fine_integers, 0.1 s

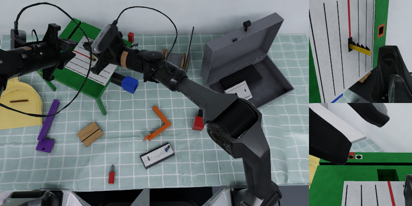R 428 174 227, 43 87 -26, 90 -44 1, 0. L 385 205 278, 64 -42 -64, 56 -30 77, 26. Camera 0 2 847, 37 -3 -93, -1 -100 3
42786,17389,22677,-17683,-11141,-13636,0,38547,20477,27826,20038,11542,4903,2589

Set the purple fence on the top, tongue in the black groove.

42209,15849,22879,-17685,-11161,-13602,0,36556,23697,24795,22312,10285,5842,3358
